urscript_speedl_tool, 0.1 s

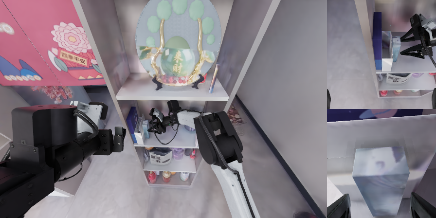R -90 527 433, -90 44 5, 8 4 100, 58. L -186 298 226, 5 58 81, 100 0 -6, 97. Camera 630, -2 67 74, 100 3 0

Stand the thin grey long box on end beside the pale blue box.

speedl(in_tool([-0.031, -0.013, -0.130, 0.05, -0.03, 0.06]), a=5) # right
rq_move(102) # right
speedl(in_tool([0.000, 0.000, 0.000, 0.00, 0.00, 0.00]), a=5) # left
rq_move(1) # left
